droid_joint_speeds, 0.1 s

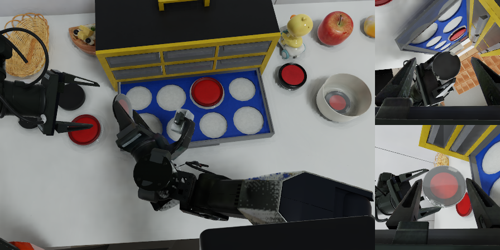R joints 72 131 -77 -47 -46 75, 298 153 131, 90 42 -12, 4 -35 -94, 60. L joints 5 107 -83 58 -51 -57, 316 226 130, 12 -78 -62, 81 -28 51, 77. Camera 74 50 656, 34 -2 -94, -7 -100 0

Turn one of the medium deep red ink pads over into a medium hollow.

[-0.18, -0.12, -0.05, 0.58, 0.51, -1.37, 0.50, -0.11, -0.12, 0.05, -0.41, 0.94, 0.84, 0.10]
